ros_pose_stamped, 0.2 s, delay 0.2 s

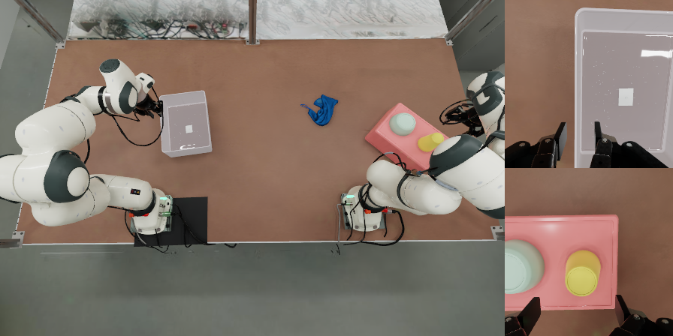R 264 -843 271, -4 2 -100, -69 -72 1, 84. L 391 473 189, 1 -7 -100, 15 -99 7, 34. Camera -165 30 1238, 27 -1 -96, -1 -100 0
right_pose: {position: {x: 0.2636, y: -0.8432, z: 0.2710}, orientation: {x: -0.928, y: 0.371, z: 0.021, w: 0.003}}
right_gripper: {position: 0.0838}
left_pose: {position: {x: 0.3911, y: 0.4728, z: 0.1887}, orientation: {x: 0.997, y: 0.075, z: 0.001, w: 0.036}}
left_gripper: {position: 0.0345}

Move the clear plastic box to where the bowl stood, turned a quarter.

right_pose: {position: {x: 0.2638, y: -0.8432, z: 0.2712}, orientation: {x: -0.928, y: 0.371, z: 0.021, w: 0.004}}
left_pose: {position: {x: 0.3912, y: 0.4736, z: 0.1943}, orientation: {x: 0.997, y: 0.075, z: 0.004, w: 0.034}}
left_gripper: {position: 0.0335}
